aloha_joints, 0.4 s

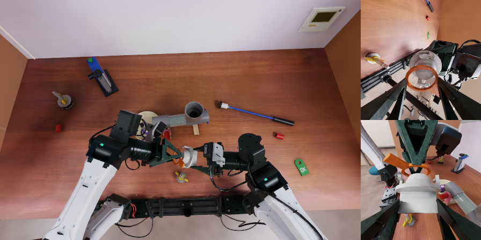R joints 25 42 29 -15 -53 -23, 153 -29 230, 15 95 -29, 99 -16 -1, 54. L joints -22 67 61 -64 56 -33, 157 37 258, -12 -84 -53, 8 -54 84, 53. Camera 37 15 903, 35 0 -94, -4 -100 -1
[-0.384, 1.166, 1.066, -1.121, 0.971, -0.583, 0.58, 0.428, 0.735, 0.499, -0.262, -0.923, -0.395, 0.59]

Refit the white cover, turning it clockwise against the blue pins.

[-0.390, 1.149, 1.072, -1.117, 0.998, -0.591, 0.52, 0.435, 0.732, 0.506, -0.266, -0.964, -0.385, 0.47]
